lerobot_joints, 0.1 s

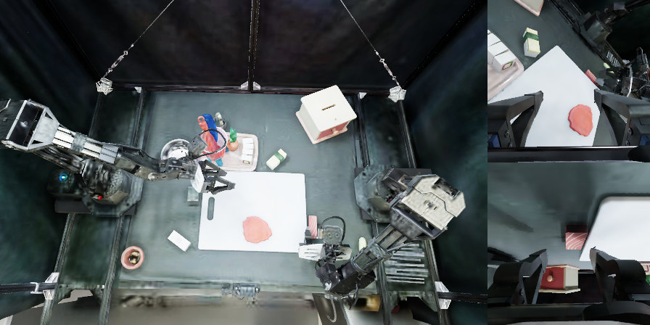R joints 50 26 22 -29 87 156, -131 -226 35, 78 -2 -63, 3 100 -1, 56. L joints -5 -13 57 -32 -19 -16, -3 69 153, 7 -89 -45, -70 -37 61, 66. Camera -269 27 967, 37 -1 -93, 2 -100 1
{"right_j1.pos": 50.4, "right_j2.pos": 25.7, "right_j3.pos": 21.8, "right_j4.pos": -28.7, "right_j5.pos": 87.4, "right_j6.pos": 156.1, "right_grip.pos": 83, "left_j1.pos": -5.0, "left_j2.pos": -13.2, "left_j3.pos": 56.5, "left_j4.pos": -32.3, "left_j5.pos": -18.9, "left_j6.pos": -16.4, "left_grip.pos": 99}

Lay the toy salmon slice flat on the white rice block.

{"right_j1.pos": 50.6, "right_j2.pos": 25.7, "right_j3.pos": 22.0, "right_j4.pos": -29.0, "right_j5.pos": 87.6, "right_j6.pos": 156.6, "right_grip.pos": 83, "left_j1.pos": -5.0, "left_j2.pos": -13.2, "left_j3.pos": 56.5, "left_j4.pos": -32.3, "left_j5.pos": -18.9, "left_j6.pos": -16.4, "left_grip.pos": 99}
